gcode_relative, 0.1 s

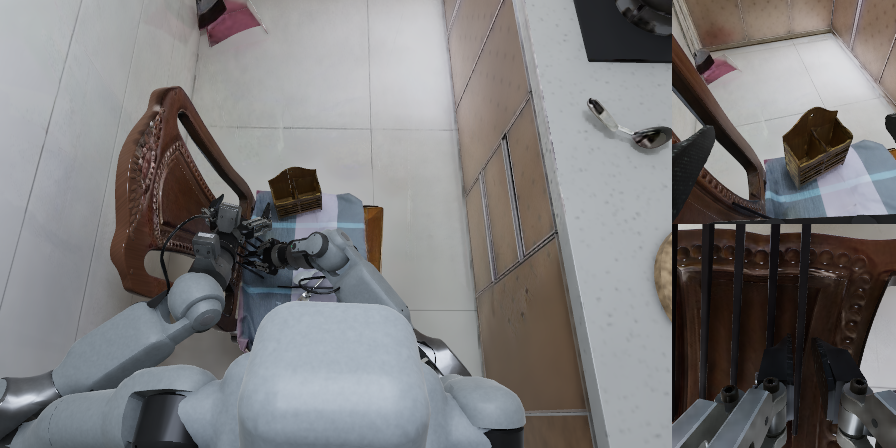R 387 251 170, 6 80 -60, -100 2 -7, 16. L 452 213 417, 88 -11 -46, -13 -99 -1, 100. Camera 4 -3 1379, 38 1 -92, 5 -100 1

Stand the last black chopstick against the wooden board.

T1 G91 G1 X-1.5 Y-4.5 Z2.7 A-1.7 B-4.1 C3.6 S17.3
